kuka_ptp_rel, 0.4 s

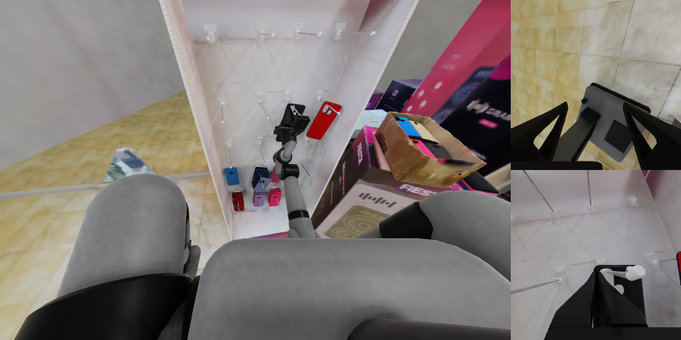R joints 13 -18 -13 -106 -10 -26 -2, 617 -66 206, 79 0 61, 15 -97 -18, 6. L joints 0 16 12 4 91 0 19, -20 357 -422, -46 15 -87, 86 31 -40, 89. Torso joints 704. Base. Camera 64 60 446, 69 0 -72, 0 -100 0

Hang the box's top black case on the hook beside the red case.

R: PTP_REL {A1 0.00, A2 -0.05, A3 0.16, A4 0.38, A5 -0.02, A6 -0.74, A7 -0.14}
R: GRIP(21.4)
